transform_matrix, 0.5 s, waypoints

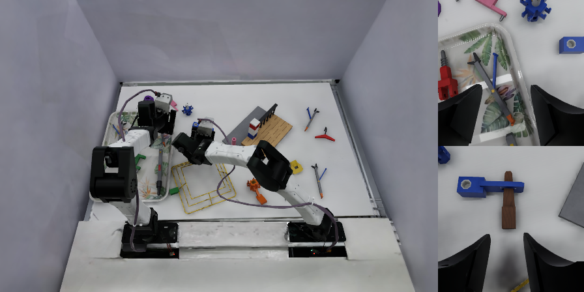R 385 115 49, 87 -15 -46, -21 -97 -9, 42. L 440 279 100, 79 -18 -59, -27 -96 -8, 62. Camera -173 54 959, 50 0 -87, -1 -100 0
right matrix: 0.436 -0.214 0.874 0.385 -0.174 -0.973 -0.151 0.115 0.883 -0.086 -0.462 0.049; gripper: 0.042
left matrix: 0.551 -0.272 0.789 0.440 -0.222 -0.959 -0.176 0.279 0.804 -0.078 -0.589 0.100; gripper: 0.062

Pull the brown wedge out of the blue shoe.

right matrix: 0.439 -0.220 0.871 0.420 -0.161 -0.973 -0.165 0.107 0.884 -0.068 -0.462 0.024
